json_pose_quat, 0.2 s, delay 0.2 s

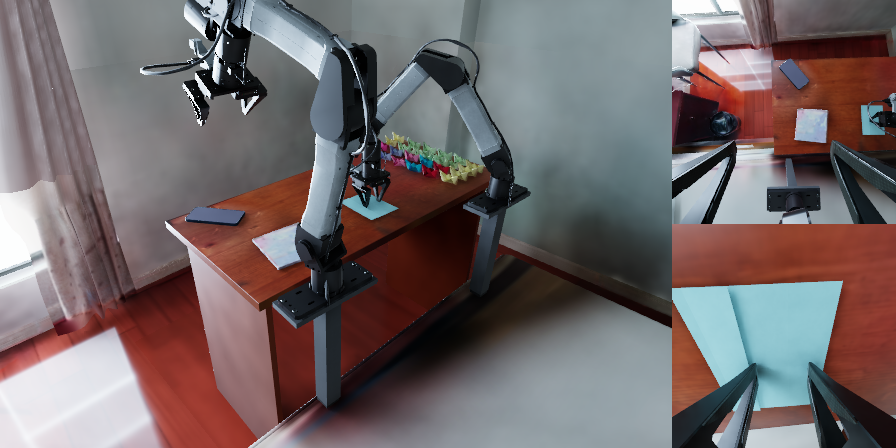R 305 -116 17, -3 -4 -100, -5 -100 4, 52. L 278 350 389, 49 -1 -87, 0 -100 2, 98. Camera -544 744 657, 66 -55 -52, -64 -76 0
{"right": {"position": [0.305, -0.116, 0.017], "rotation": [0.019, 0.999, -0.025, -0.014], "gripper": 0.052}, "left": {"position": [0.278, 0.350, 0.389], "rotation": [0.008, 0.968, 0.002, 0.252], "gripper": 0.098}}

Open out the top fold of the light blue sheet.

{"right": {"position": [0.311, -0.082, 0.035], "rotation": [0.000, 1.000, -0.016, -0.004], "gripper": 0.041}}
